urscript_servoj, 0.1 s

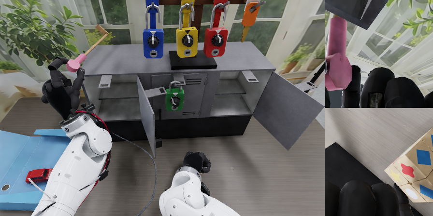R joints -78 -71 35 -91 -121 39 62, 439 -147 40, 14 -33 -93, -91 33 -26, 60, tips -54 -118 201, -38 -184 201, -16 -120 109, -5 -119 103, 9 -115 89. L joints 72 -83 -79 -71 49 1 75, 558 251 410, 80 -44 40, 12 78 61, 29, tips -34 152 179, -19 180 175, -9 140 101, 4 137 77, 16 137 66. Camera 78 -9 697, 73 0 -69, 0 -100 0
servoj([-1.3593, -1.2347, 0.6048, -1.5837, -2.1081, 0.6821, 1.0865]) # right
rq_move(93) # right
set_thumb([-0.054, -0.118, 0.201]) # right
set_index([-0.038, -0.184, 0.201]) # right
set_middle([-0.016, -0.120, 0.109]) # right
set_ring([-0.005, -0.119, 0.103]) # right
set_little([0.009, -0.115, 0.089]) # right
servoj([1.2541, -1.4537, -1.3777, -1.2322, 0.8584, 0.0229, 1.3159]) # left
rq_move(175) # left
set_thumb([-0.034, 0.152, 0.179]) # left
set_index([-0.019, 0.180, 0.175]) # left
set_middle([-0.009, 0.140, 0.101]) # left
set_ring([0.004, 0.137, 0.077]) # left
set_little([0.016, 0.137, 0.066]) # left

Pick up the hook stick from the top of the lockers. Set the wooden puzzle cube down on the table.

servoj([-1.3601, -1.2350, 0.6070, -1.5839, -2.1092, 0.6798, 1.0850]) # right
rq_move(87) # right
servoj([1.2891, -1.5354, -1.4257, -1.2966, 0.7958, 0.0107, 1.2328]) # left
rq_move(255) # left
set_thumb([-0.035, 0.152, 0.179]) # left
set_index([-0.020, 0.180, 0.176]) # left
